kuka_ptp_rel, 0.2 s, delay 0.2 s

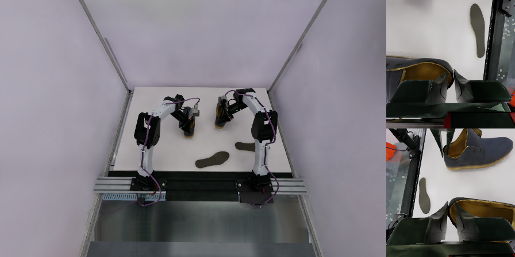R joints 9 131 114 -85 -61 -81, 377 -118 124, -24 85 -47, 94 7 -34, 15. L joints -21 121 95 -63 47 57, 325 74 85, -26 -69 -68, -92 -4 39, 13. Camera -156 48 946, 50 0 -87, 1 -100 0

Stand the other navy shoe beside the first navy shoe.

R: PTP_REL {A1 0.00, A2 0.00, A3 0.00, A4 0.00, A5 0.10, A6 0.00}
R: GRIP(0.0)
L: PTP_REL {A1 -0.02, A2 -0.08, A3 -0.09, A4 -0.02, A5 -0.04, A6 -0.02}
L: GRIP(0.0)
